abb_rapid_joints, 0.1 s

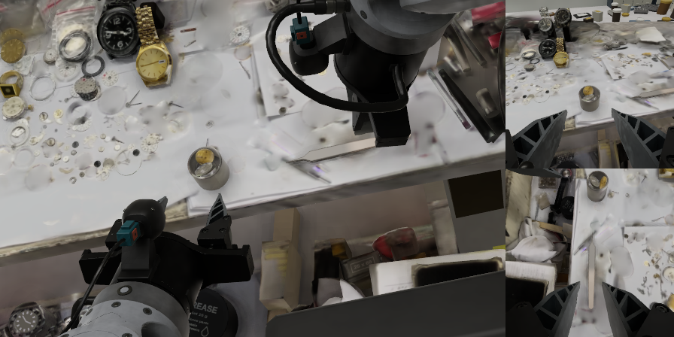R joints 0 -74 -32 -80 65 32 28, 413 55 65, 1 33 -94, 100 0 1, 23. L joints 91 -18 -36 -122 -63 -3 38, 365 214 53, 80 -14 -58, -18 -98 -1, 49. Camera 3 1 854, 43 17 -89, -13 -96 -25
T_ROB_R: MoveAbsJ [-0.1,-74.2,-32.2,-80.2,64.7,32.2,27.8], vmax, fine, tool0;
T_ROB_R: g_MoveTo 23.1;
T_ROB_L: MoveAbsJ [91.0,-18.2,-35.8,-121.6,-62.9,-2.9,38.0], vmax, fine, tool0;
T_ROB_L: g_MoveTo 49.1;

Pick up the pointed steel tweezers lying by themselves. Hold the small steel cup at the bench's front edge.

T_ROB_R: MoveAbsJ [0.5,-73.9,-31.8,-80.7,65.0,32.4,28.0], vmax, fine, tool0;
T_ROB_R: g_MoveTo 24.0;
T_ROB_L: MoveAbsJ [91.3,-17.7,-35.9,-122.2,-63.0,-3.2,38.3], vmax, fine, tool0;
T_ROB_L: g_MoveTo 50.0;
